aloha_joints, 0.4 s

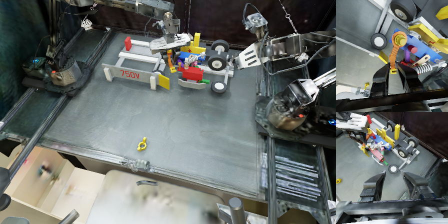R joints 23 -48 52 -45 70 80, 56 -246 218, 50 52 -70, 71 -71 -2, 44. L joints 9 25 -15 4 80 -116, 78 -1 135, 6 1 -100, 55 -84 3, 12. Camera -563 -161 708, 57 15 -81, 25 -97 -1
[0.159, 0.430, -0.257, 0.065, 1.390, -2.024, 0.21, 0.403, -0.833, 0.903, -0.781, 1.229, 1.389, 0.74]

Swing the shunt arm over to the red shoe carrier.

[0.172, 0.425, -0.250, 0.040, 1.378, -2.117, 0.00, 0.404, -0.797, 0.909, -0.782, 1.222, 1.399, 0.75]
